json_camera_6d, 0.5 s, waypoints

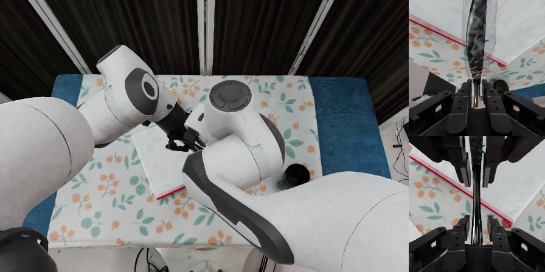R 45 59 742, 1 39 92, 53 -78 32, 27. L -18 26 755, 55 60 59, 53 -79 30, 16. Camera 873, 0 -38 -93
{"right": {"position": [0.045, 0.059, 0.742], "rotation": [-0.845, -0.490, 0.214, 0.535, -0.782, 0.321], "gripper": 0.027}, "left": {"position": [-0.018, 0.026, 0.755], "rotation": [-0.644, -0.147, 0.751, 0.534, -0.789, 0.303], "gripper": 0.016}}

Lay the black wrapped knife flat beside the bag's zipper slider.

{"right": {"position": [0.047, 0.058, 0.743], "rotation": [-0.845, -0.490, 0.214, 0.535, -0.782, 0.320], "gripper": 0.045}, "left": {"position": [-0.018, 0.024, 0.756], "rotation": [-0.647, -0.149, 0.748, 0.533, -0.790, 0.304], "gripper": 0.000}}
